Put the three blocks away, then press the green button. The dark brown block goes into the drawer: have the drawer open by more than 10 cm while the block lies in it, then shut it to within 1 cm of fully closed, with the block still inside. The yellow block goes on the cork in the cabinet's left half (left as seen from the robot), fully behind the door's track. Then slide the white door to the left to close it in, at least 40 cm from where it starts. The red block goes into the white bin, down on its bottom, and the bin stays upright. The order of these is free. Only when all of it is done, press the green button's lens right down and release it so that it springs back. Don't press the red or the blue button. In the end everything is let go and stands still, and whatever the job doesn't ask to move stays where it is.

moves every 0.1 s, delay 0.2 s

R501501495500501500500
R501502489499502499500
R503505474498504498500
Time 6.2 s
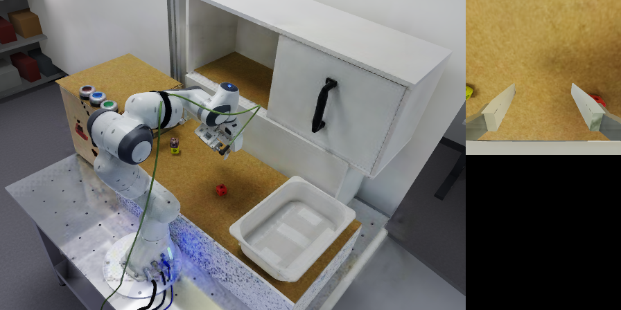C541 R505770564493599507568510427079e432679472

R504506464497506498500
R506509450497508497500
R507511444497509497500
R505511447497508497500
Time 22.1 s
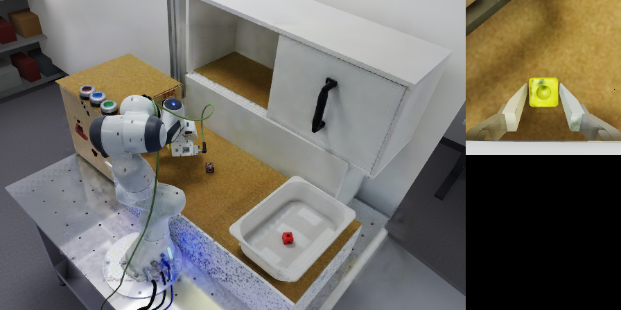C541 R454792594494594534599500516035e439678473

R500500500500500500466
R500500500500500500466
R500493500
R500487500
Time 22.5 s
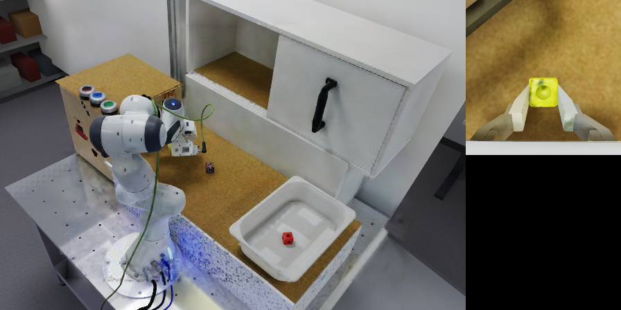C541 R454792594494594534599500516035e438678472

R503471501499506500490
R507460501499512499490
R516447505499516498490
R524442508500518498490
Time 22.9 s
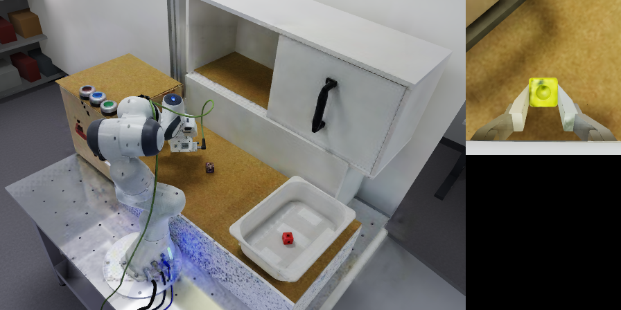C541 R455784595496594534599501511035e436679469

R535443514500518499490
R538447517500517499490
R539449518500518499490
R539449518501518499490
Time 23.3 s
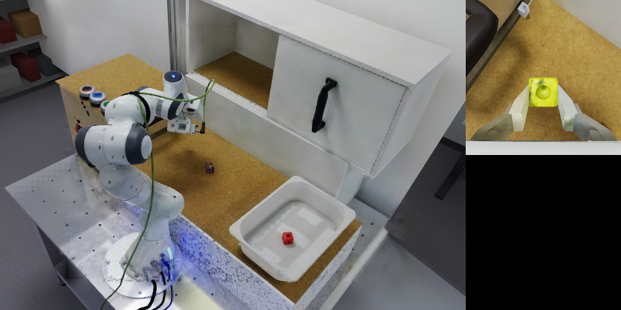C541 R466760600506593535599499485035e430681465

R538448518501517499490
R539449519502517499490
R541454526502516499490
R542459532502514499490
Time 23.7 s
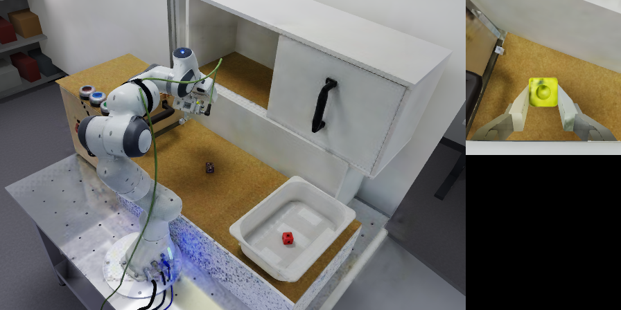C541 R482739607516592535592499460035e430679474

R544472542501511499490
R543480548501508499490
R540493553500504500490
R539499555
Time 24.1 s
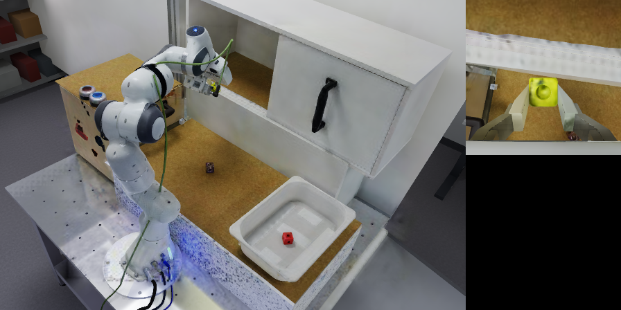C541 R500724621523591535583500444035e439677489

R533503548
R528502542
R515505524
R506510513
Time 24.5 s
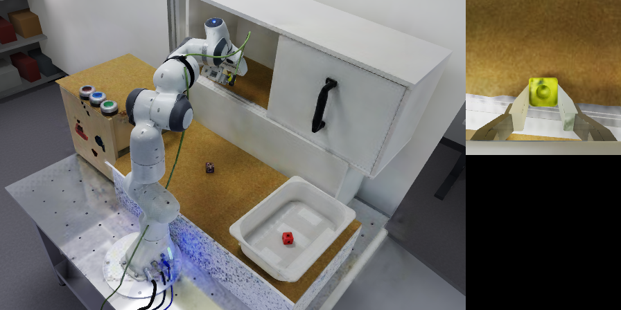C541 R516725642524591534582500442035e456679508

R500513503
R499510501
R499505499
hold
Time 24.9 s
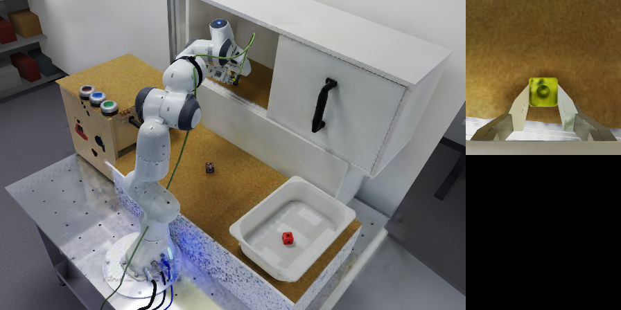C541 R519729647524591534582500442035e462682514

hold
hold
R499499499500501500540
R499499499500501500540
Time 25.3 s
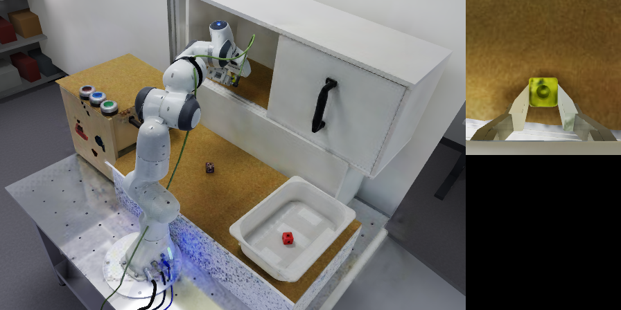C541 R519730647524591534582500442035e461682514

R496496495500500500539
R492494492500500500519
R482486480501500500505
R475482471
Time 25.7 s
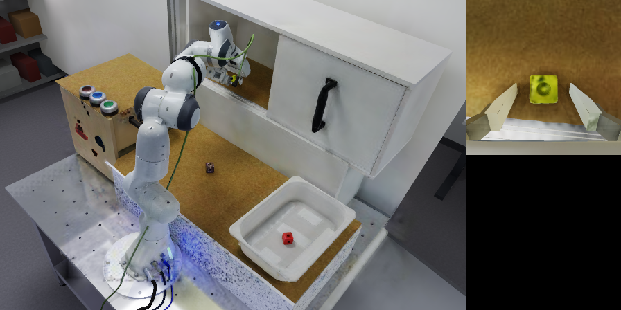C541 R518729646524591534581500442076e460681512

R470482454504501497500
R469486444507503494500
R479492435510504492500
R487493433510503493500
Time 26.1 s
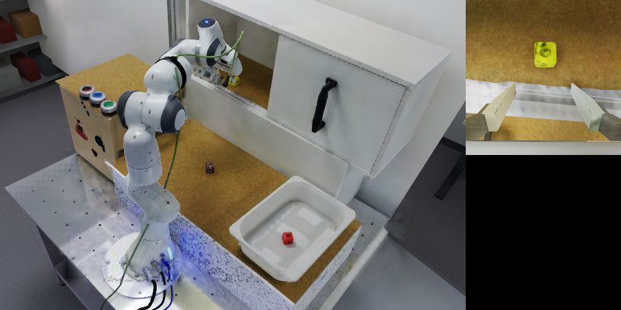C541 R508721633528589537580500441078e447678499

R508492436509502494500
R521492438508502494500
R536492444507502495500
R541492449506502496500
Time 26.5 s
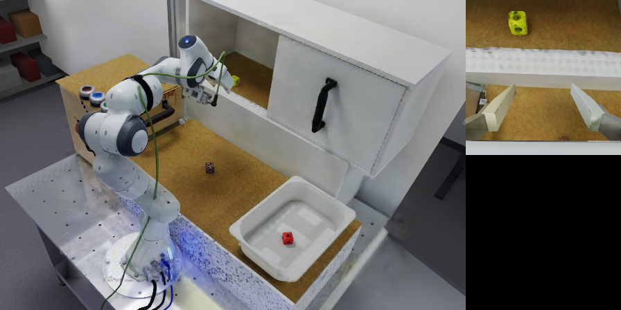C541 R507717605539580546577499436078e426680473

R545491452505501496500
R546491452504501496500
R545491451504502496500
R545490451505502496500
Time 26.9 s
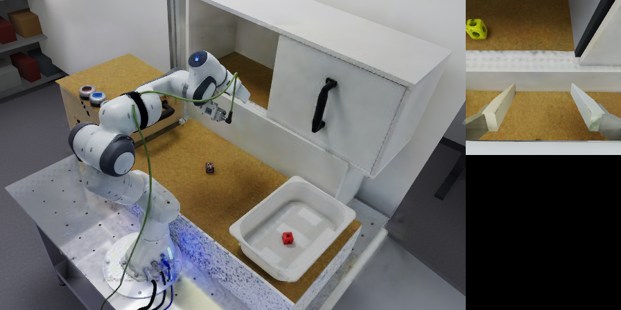C541 R525714583546573551575499434078e421684462

R545490452505501495500
R546491451505501495500
R545491452505501496500
R545490453505501496500
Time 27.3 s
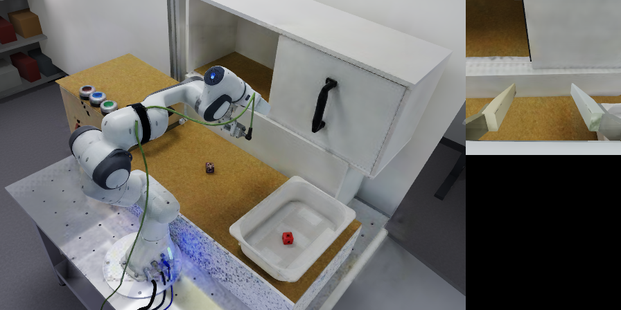C541 R544710562552566554573499431078e421687456

R546489453505501496500
R547489453505501496500
R546490459504501497500
R546490464504501497500
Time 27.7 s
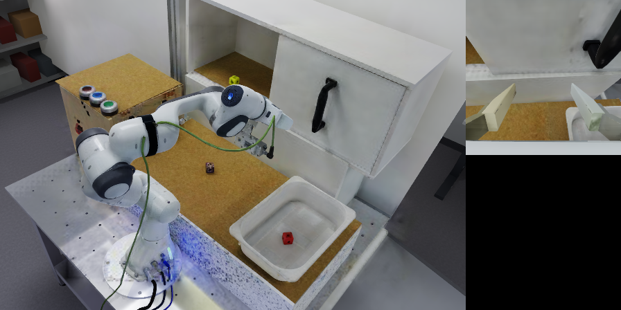C541 R563706541557559557571499429078e426687452

R544492485503500497500
R544494502502500498500
R537496519
R532496523
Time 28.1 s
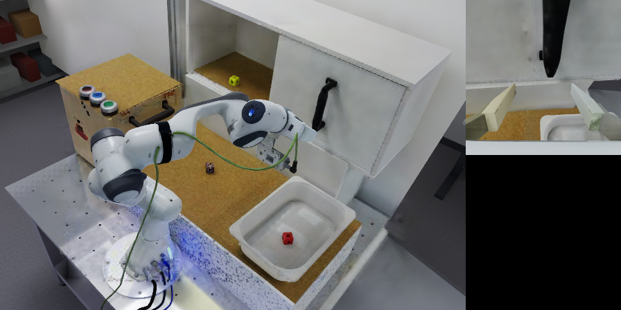C541 R581703529560554559570500428078e435686451

R519497519
R513498512
R506499505501500499460
R504499502501500499460
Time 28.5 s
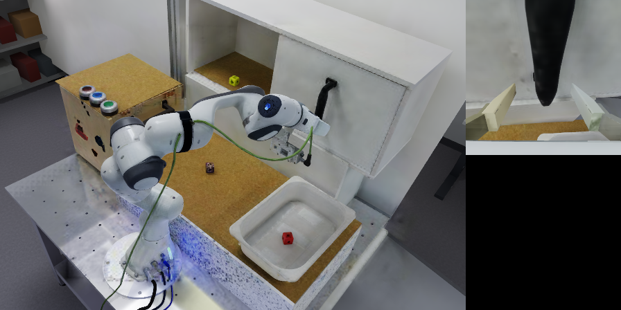C541 R591703537560554559570500428078e446682458

R502499501500500500460
R501499501500500500460
R501498501500500500466
R501498501500500500470
